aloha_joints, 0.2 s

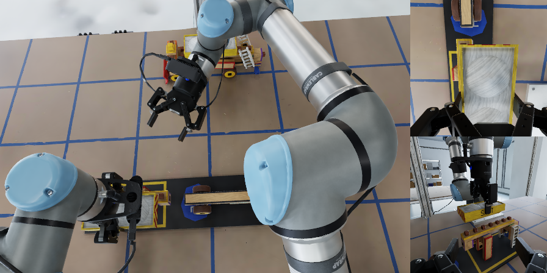R joints 107 -35 44 -27 -45 193, 471 103 202, -85 49 -20, 50 87 1, 88. L joints -97 -66 -133 -71 91 82, 286 205 173, 0 1 -100, -100 -1 0, 77. Camera 197 -27 807, 40 4 -92, -3 -100 -6
[-1.695, -1.160, -2.314, -1.231, 1.582, 1.423, 0.88, 1.864, -0.610, 0.769, -0.477, -0.788, 3.366, 1.00]

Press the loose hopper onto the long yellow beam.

[-1.736, -1.315, -2.242, -1.145, 1.582, 1.381, 0.42, 1.864, -0.610, 0.769, -0.477, -0.788, 3.366, 1.00]
